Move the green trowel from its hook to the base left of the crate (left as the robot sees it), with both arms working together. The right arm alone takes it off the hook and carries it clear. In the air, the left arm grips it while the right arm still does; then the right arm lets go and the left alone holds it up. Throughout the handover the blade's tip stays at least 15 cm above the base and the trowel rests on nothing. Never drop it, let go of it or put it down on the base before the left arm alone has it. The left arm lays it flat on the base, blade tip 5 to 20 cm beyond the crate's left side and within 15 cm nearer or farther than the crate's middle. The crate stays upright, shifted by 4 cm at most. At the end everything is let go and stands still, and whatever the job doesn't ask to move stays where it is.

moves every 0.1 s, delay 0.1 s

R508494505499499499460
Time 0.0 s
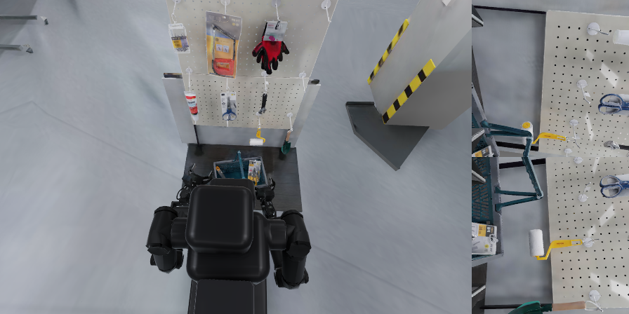C560 R541819401482500598598507518107e564788270 L464817415543496590590489457107e436791286

R515489509497499498460
R527478516496498497462e542495505
R534472520495497496482e554492510
R535467523496495494494
R535466523496496495500
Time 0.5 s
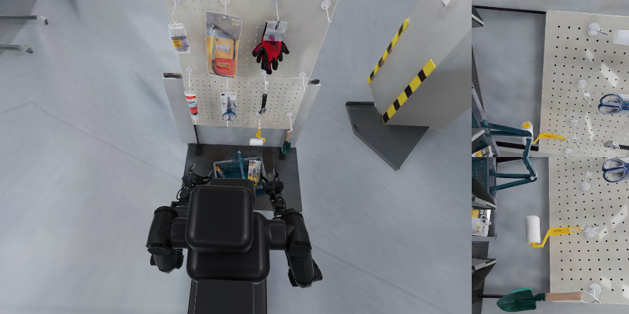C560 R553812407478510597598505521061e578786272 L464817415543496590590489457107e436791286

R538467524496497495500
R538466524496497495500
R538466524495497495500
R538466524495497494500
R538466525496497494500
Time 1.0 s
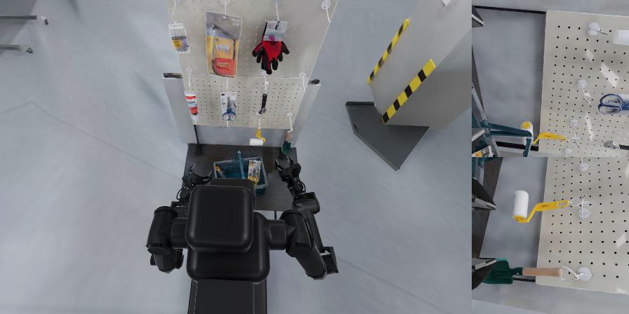C560 R571798418474523594596501527060e595781281 L464817415543496590590489457107e436791286

R537466526496497495500
R526475528496497495500
R515483527497498496500
R506489523497498498500
R504491518498499498500
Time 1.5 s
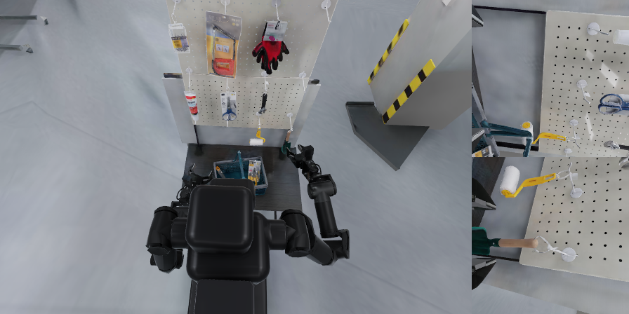C560 R584787430471533590595497532060e607775295 L464817415543496590590489457107e436791286

R503493514499499498500
R500497511499499499500
R498499510498499499500
R497500509
R498498508
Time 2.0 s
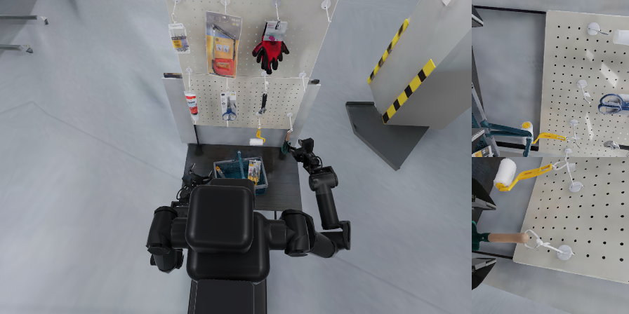C560 R585785437470536588594495534060e608773304 L464817415543496590590489457107e436791286

R498500507499500499500
R498500507
R498499507
R500500504
hold
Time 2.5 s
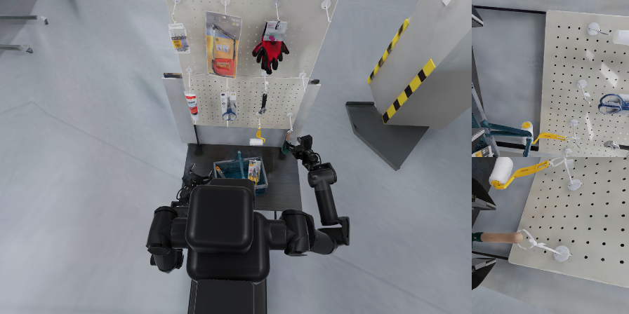C560 R584785440470537588594495534060e608773307 L464817415543496590590489457107e436791286

hold
hold
hold
R498503507500499500479
R496505514500499500479
R493506519500500500486
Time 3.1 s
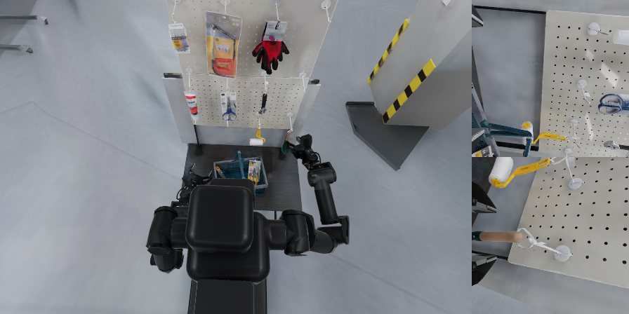C560 R584786442470538588594495534048e608773309 L464817415543496590590489457107e436791286

R493506519
R494505517
R495504514
R496502511
R497502508
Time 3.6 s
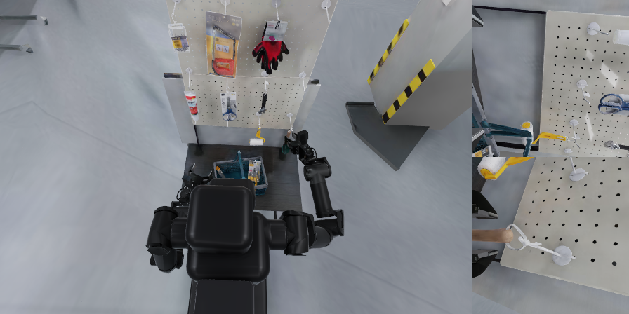C560 R581789450470538588594494534040e604773317 L464817415543496590590489457107e436791286

R497502507
R497502507
R497502507500499500500
R497502507
R498501505
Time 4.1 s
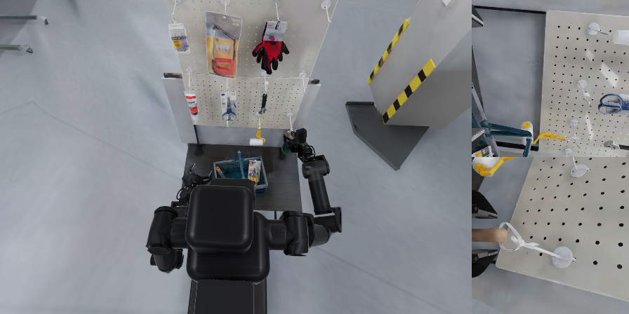C560 R580791453470538587594494535040e603773320 L464817415543496590590489457107e436791286

R498500502500500501460
R499499501500500501460
R500499500500500500474
R500499500500500500481
R500500500500500500482
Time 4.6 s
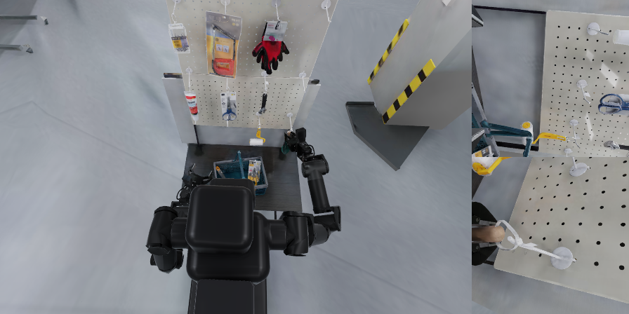C560 R580791454470538587594495535019e602773321 L464817415543496590590489457107e436791285

R500500500500500500481
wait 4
R500496498 L502494498497501498460
R500492496 L503488495495501497460
R501488485 L505477491492502495461e475493484
R502487474 L507473488488503492481e465491484
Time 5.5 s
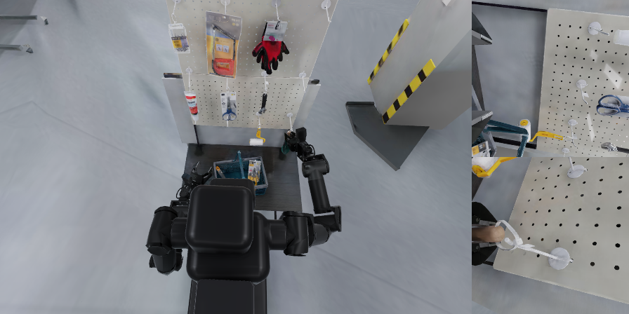C560 R579789453469538587594495535019e603773319 L465814414543500590589482457072e434791283

R501489467502499499490 L511473488490504494494
R500490464504498498490 L510478489492503495500
R499492463504498498490 L506480491492502495500e478493497
R492492466507496497490 L504479492492502495500e474492500
R484492469510495496490 L507478491492504496500
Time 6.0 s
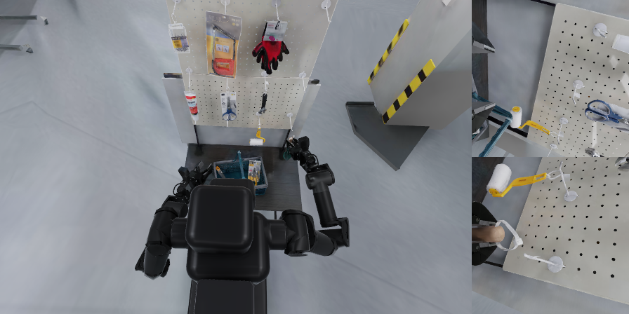C560 R579782437468533589592491537019e608773304 L469802410548512587584464459060e423787279

R482495471510495497490 L506480492492503496500
R480495472510495497490 L504478493493502495500
R478495471511494496490 L505476492492502494500
R480495475510495497490 L503478494493501495500e490498506
R480496475510495497490 L503477495493501496500e490498509
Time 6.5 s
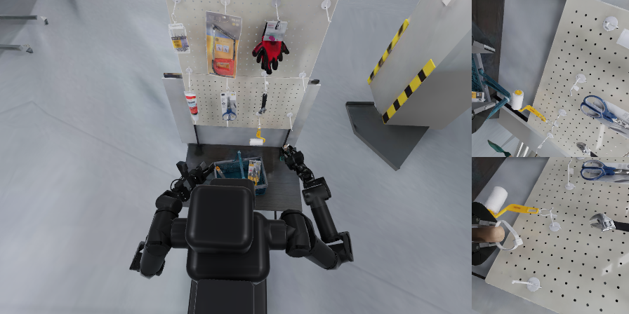C560 R568778422461516590587474542019e608773287 L472791405554521582577448463060e417786280

R477494473512494497490 L505478493491502495500
R479496477509495498490 L504477495494502496500
R478497478509495497490 L504477496494502495500
R474494477513494496490 L505476494491502494500
R478498481509495498490 L503479497494501496500e494500515
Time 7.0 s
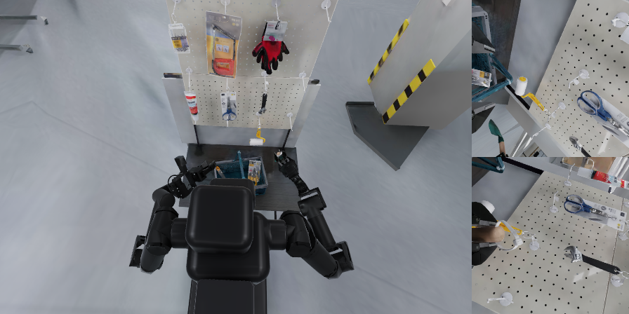C560 R558774412453502588581460543019e606773279 L475783400559529575571436469060e416786285

R478500483509495497490 L504480498494501495500e492499516
R473496482513494496490 L508482495491502494500
R479499486509496498490 L504486498494502496500
R478500489509496497490 L505487500493502496500
R470497487513494496490 L508487498490502494500
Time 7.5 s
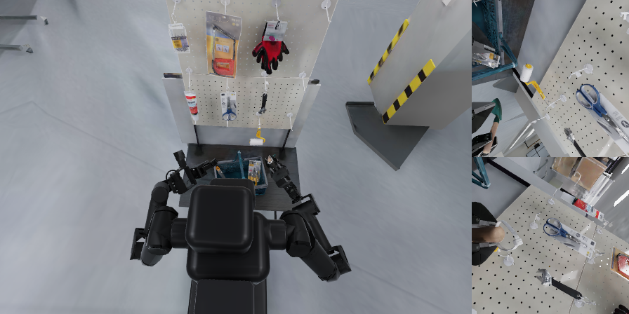C560 R546772403445489583574447541019e603775277 L479774398564534569563426477060e414787293

R477498491509495498490 L507489499494502495500
R477499494509495498490 L507492501493502495500
R470498493513494496490 L510492500489502494500
R476499495509495498490 L508493501493502496500
R476499496510495498490 L509495501493502496500
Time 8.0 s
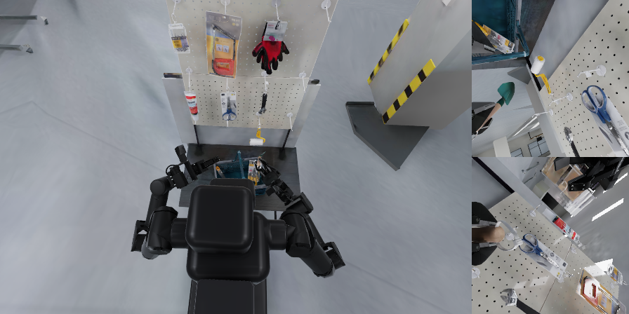C560 R532771399436477573565434536019e599779282 L483769397570538561555417488060e414786301

R469499494514494496490 L511496502490502494500
R476499496509495498490 L509496502493502495500
R476498497510495498490 L510498503493502495500
R470499495513495496490 L513499503490502494500
R476499497509496497490 L511500503492502495500e499498510
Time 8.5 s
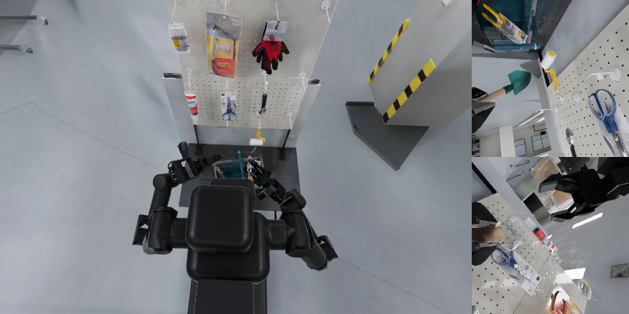C560 R519771396428468562557423527019e595783290 L488768398575540552547412500060e414786307

R480498497508496498490 L509501504494502496500e498498509
R480498496509496498490 L508503504494501496500
R481498497507496499490 L508502504494501496500
R485498498506497499490 L508501502495501497500
R488499498505497499490 L506501502497501498500
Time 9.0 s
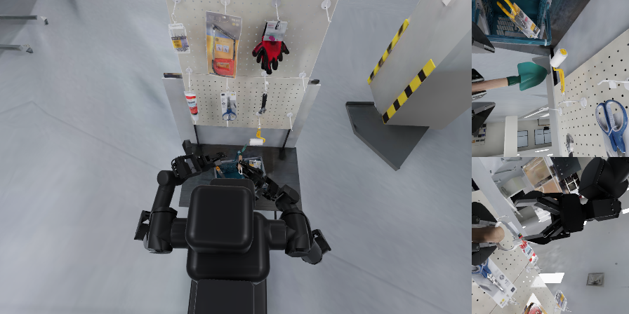C560 R508771395422464552552417519019e590786297 L492769399580540546540409509060e416786311

R491499498504498499490 L505501502497501498500
R492499498503498499490 L504502502497501498500
R492499498503498500490 L504501502498501498500e496498504
R492499498503498500490 L504501502498501498500e496497504
R492499498503498499490 L503502502497501499500
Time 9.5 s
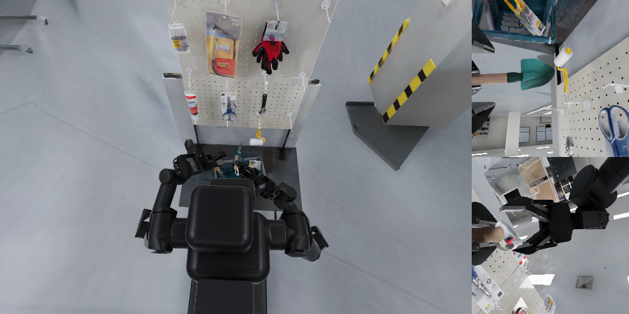C560 R504771394420462546549414516019e589787300 L494769400582539543537408513060e416786313

R494499498 L503501501
R497499499
hold
hold
hold
L506503503500500500479
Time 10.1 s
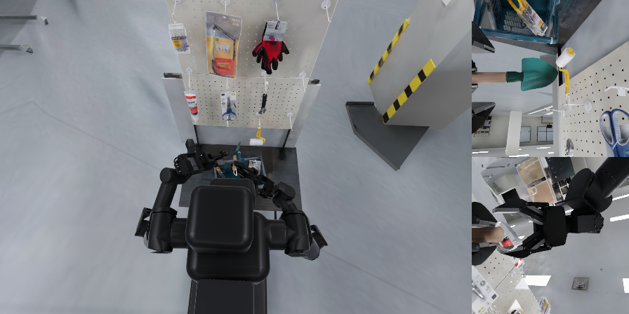C560 R502771393419462545548414514019e588787301 L495770400582539541537408515060e417786314

L511506505500500500479
L516507507499500500486
L516506507
L514505505e501499506
L510505504e497498504
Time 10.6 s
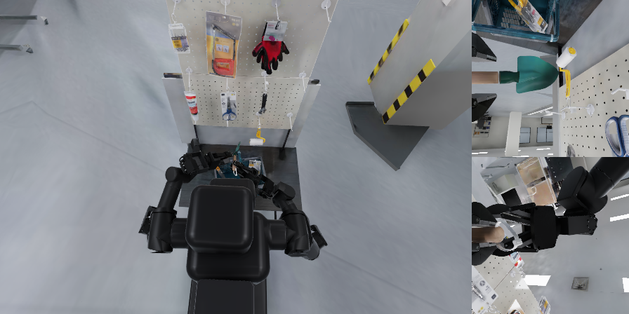C560 R502771393419462544549414514019e588787301 L501772403582540541536408516040e420786316

L507505503
L506504503
L507503503
L507503503
L506503503499499499500e495497504
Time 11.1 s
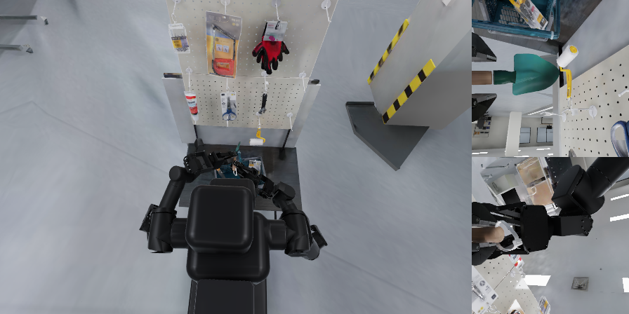C560 R502771393419462544549414514019e588787301 L505774404582540541537408516040e420786318

L505502503e493496504
L502502500500500501460
L501500500501501501460
L499500500501500500473
L500500500500500500481
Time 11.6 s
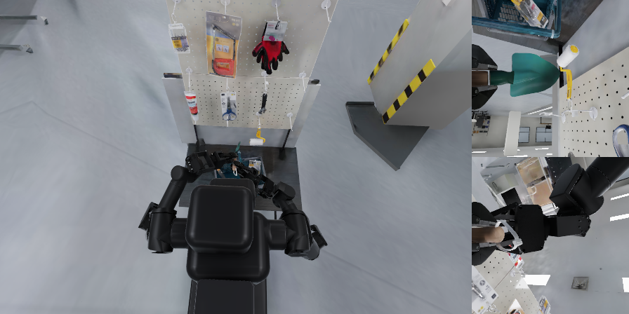C560 R502771393419462544549414514019e588787301 L507775405582540541536408517019e419785319

L500500500500500500481
L499500500500500500481
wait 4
R500500500501500500527
R500500500501500500527
R501500501500500500522
R501499501500500500506
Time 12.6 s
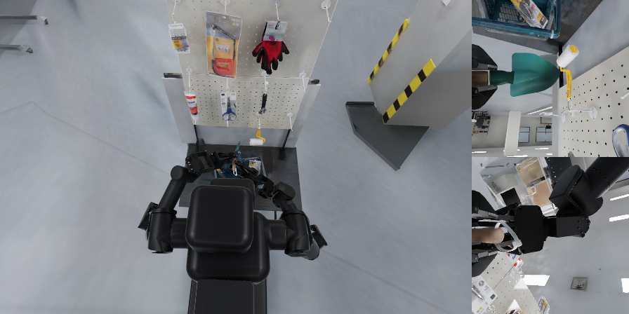C560 R502771393419461544549414514041e588787301 L506775405582540541536408517019e419785319

hold
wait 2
R507504497
R514507493
R524510489499501500535 L491501500501500504490
R530509486499501500535 L482503500502501507490
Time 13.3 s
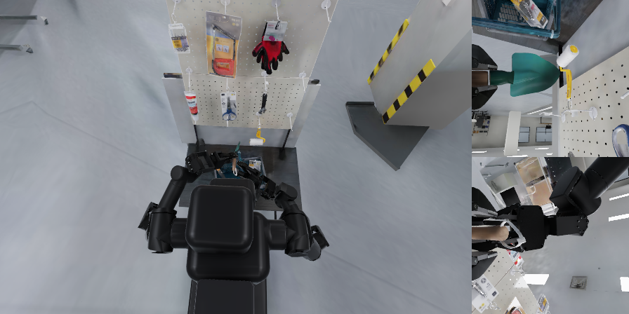C560 R506772391419461544549414514050e590786300 L506775405582541541537409517019e418785319

R522506489500500500524 L485501500502500505490
R519497492500500500507 L479502501502500508490
R523490493 L469505499502501512490
R523488493 L467503502503500513490
R522487493 L468504501504500513490
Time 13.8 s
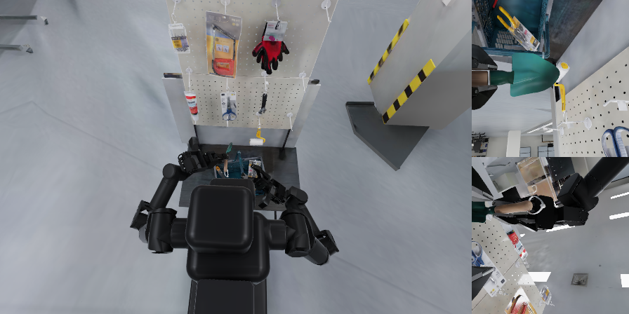C560 R518771387420461545549414514079e598781294 L494778405575552542551415514019e410781319

R523484492 L466506500504501513490
R520485493 L469507501503501512490
R520485493 L470509501503501512490
R523484493 L468513501503501514490
R521486494 L470513502503500513490
